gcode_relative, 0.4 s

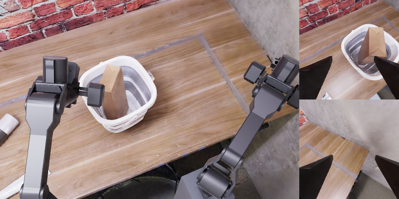R 174 -544 268, 39 -66 -64, -86 -51 -1, 86. L 367 47 322, 56 -34 -76, -53 -84 -1, 86. Camera -144 37 1122, 43 -19 -88, -39 -92 0

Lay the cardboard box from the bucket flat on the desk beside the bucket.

T2 G91 G1 X-16.6 Y-48.8 Z0.4 A0.7 B1.9 C-7.4 S85.6
